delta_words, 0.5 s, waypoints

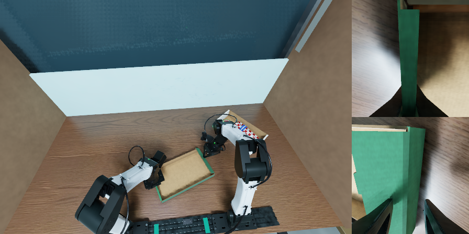R 167 811 384, -38 91 -18, 82 42 40, 34. L -132 852 238, -1 100 -2, 91 1 42, 8. Camera 872, -2 76 65, 100 2 0

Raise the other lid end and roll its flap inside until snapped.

R left 10 down 11 near 7 cw 1 tipright 1 open 1 L right 0 tipaway 0 close 8
